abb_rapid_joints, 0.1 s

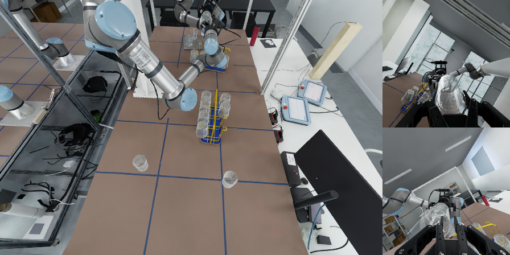R joints 45 -37 79 11 119 64, 480 87 504, 2 100 0, 87 -1 -50, 32. L joints -59 -123 -89 -217 -127 -83, 454 156 520, -7 -100 3, -86 8 50, 71. Camera 403 -1122 1004, -2 57 -82, 100 5 1
T_ROB_R: MoveAbsJ [44.8,-37.0,79.5,11.3,118.9,63.8], vmax, fine, tool0;
T_ROB_R: g_MoveTo 32.2;
T_ROB_L: MoveAbsJ [-59.4,-123.3,-88.8,-216.7,-126.9,-83.0], vmax, fine, tool0;
T_ROB_L: g_MoveTo 70.7;

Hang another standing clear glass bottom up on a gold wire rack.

T_ROB_R: MoveAbsJ [46.5,-38.2,82.1,10.4,120.1,65.1], vmax, fine, tool0;
T_ROB_R: g_MoveTo 73.4;
T_ROB_L: MoveAbsJ [-61.8,-123.0,-89.5,-217.9,-127.7,-85.7], vmax, fine, tool0;
T_ROB_L: g_MoveTo 39.9;
